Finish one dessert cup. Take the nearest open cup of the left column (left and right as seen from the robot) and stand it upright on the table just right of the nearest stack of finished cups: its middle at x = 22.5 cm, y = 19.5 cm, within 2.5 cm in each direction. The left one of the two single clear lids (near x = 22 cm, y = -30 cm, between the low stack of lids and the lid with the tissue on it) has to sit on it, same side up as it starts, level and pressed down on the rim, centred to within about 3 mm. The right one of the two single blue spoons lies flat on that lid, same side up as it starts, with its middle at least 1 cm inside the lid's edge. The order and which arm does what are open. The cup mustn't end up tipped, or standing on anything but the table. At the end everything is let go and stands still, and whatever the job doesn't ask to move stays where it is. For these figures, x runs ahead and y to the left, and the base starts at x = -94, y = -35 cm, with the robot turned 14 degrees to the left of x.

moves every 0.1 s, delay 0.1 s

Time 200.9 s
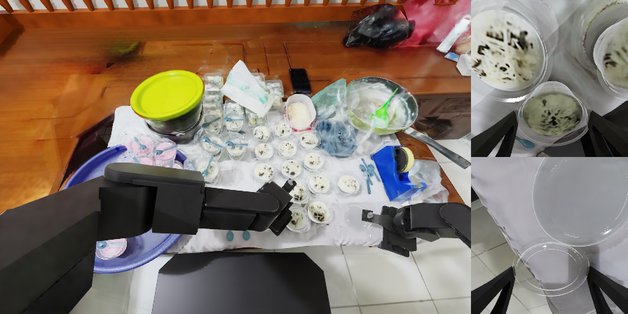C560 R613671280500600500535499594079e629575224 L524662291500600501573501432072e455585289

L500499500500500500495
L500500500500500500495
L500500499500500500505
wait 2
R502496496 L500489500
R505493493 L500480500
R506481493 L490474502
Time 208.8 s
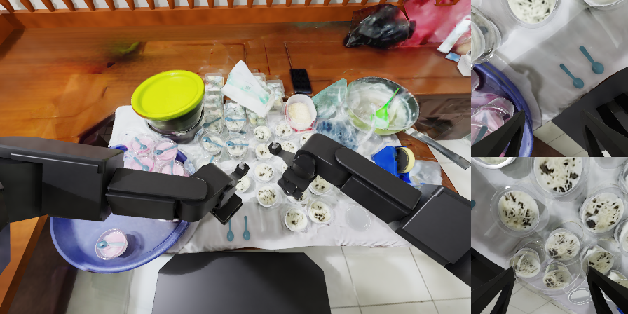C560 R542644311499600500566500575079e606587262 L490643291499600501576502435057e421571292

R474503511500505499500e481496526 L485499487500490499490
R466501516499505499500e474494534 L480500484499488499490
R475498513 L487500487499492499494
R475503510 L491498489500493498490
R474506509e478493524 L488498490500491498495e487501489
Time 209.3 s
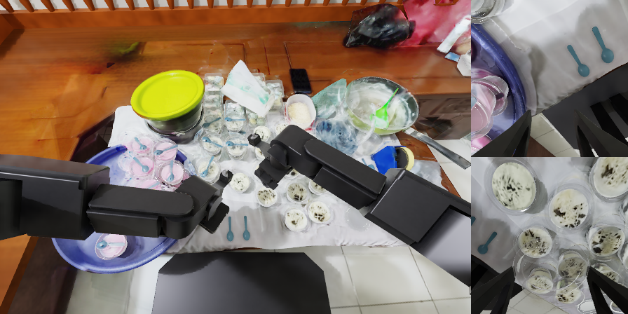C560 R530643316499600500570500571079e595588272 L483643286498600501585502447042e415574286

R464504512500502499500e470491531 L483500486499489499495e483502484
R476500512 L488499489498493499500
R478505509 L495499490499496498495
R477509508e476491521 L495497494500496499495
R470507510e471488525 L494498493499496499500
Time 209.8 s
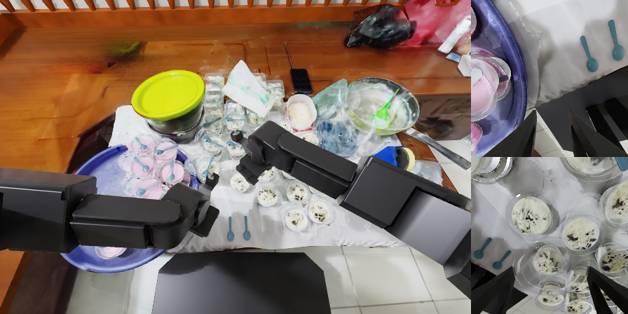C560 R517644319499600500571501570079e585586280 L477644282499600501591501459032e410575281

R481501511 L496498495
R492510507 L498498496
R499518503 L500498497
R499520501e491492510 L501498497
R497517500e491491511 L500498498
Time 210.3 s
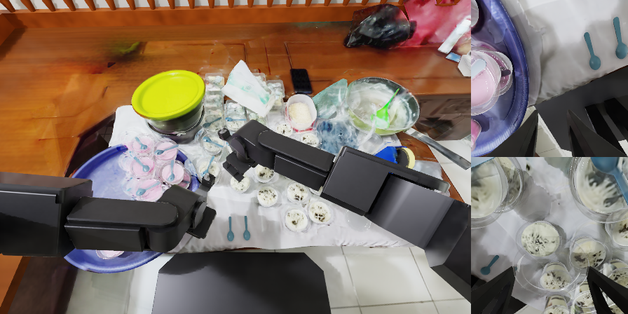C560 R508648322499600500571501570079e577584286 L476644282499600501592501461030e409575280

R501509505501499497500 L500499497
R501506506 L499499498
R502507504
R502508503e496492508
R501510502e495492509
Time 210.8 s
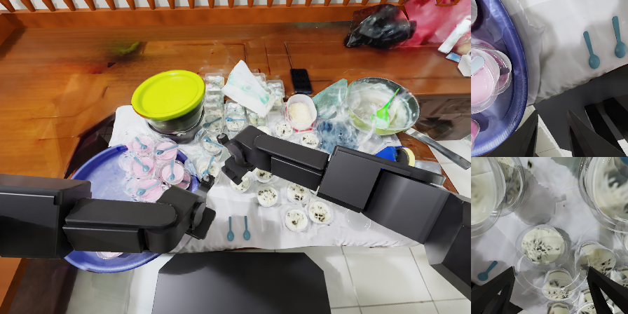C560 R508652322499600500571501570079e576583288 L476644281500600500592500461030e408575279

R504509504501500497500
R504506504
R502504502
R501503502
R500502502
